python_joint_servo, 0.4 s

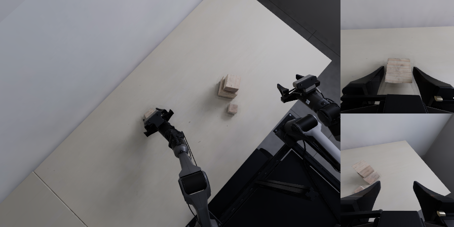R joints -16 27 -24 -6 41 5, 174 -369 221, 73 -27 -63, -33 -94 2, 83. L joints -27 132 -74 -63 -20 46, 512 114 28, 76 -5 -64, -6 -100 0, 75. Camera 297 211 1321, 12 -13 -98, -71 -70 0
right.servo_j([-0.279, 0.469, -0.415, -0.104, 0.724, 0.085])
right.gripper.move(0.083)
left.servo_j([-0.476, 2.298, -1.293, -1.102, -0.350, 0.800])
left.gripper.move(0.075)

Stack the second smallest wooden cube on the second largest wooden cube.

right.servo_j([-0.278, 0.469, -0.415, -0.105, 0.724, 0.087])
right.gripper.move(0.084)
left.gripper.move(0.007)
